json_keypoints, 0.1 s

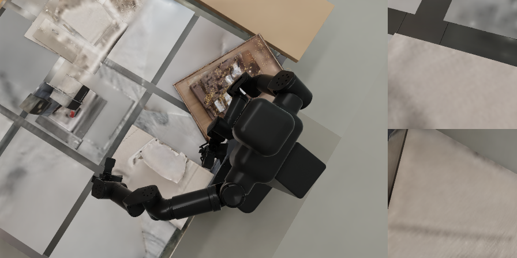R 111 199 75, -11 65 -75, 97 23 5, 0. L 535 570 74, 29 13 -95, -89 -31 -32, 0. Camera 203 180 1386, 5 -9 -99, -84 -54 1
{"right": {"points": [124.3, 120.9, 165.0, 101.0, 196.6, 74.3, 120.4, 201.2, 75.4]}, "left": {"points": [499.6, 554.0, 187.5, 525.8, 567.0, 70.7, 543.7, 573.3, 77.1]}}

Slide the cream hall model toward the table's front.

{"right": {"points": [117.9, 118.4, 165.7, 94.3, 194.3, 75.2, 113.7, 198.9, 76.2]}, "left": {"points": [507.7, 538.3, 188.9, 533.9, 549.3, 71.9, 551.9, 555.2, 78.2]}}
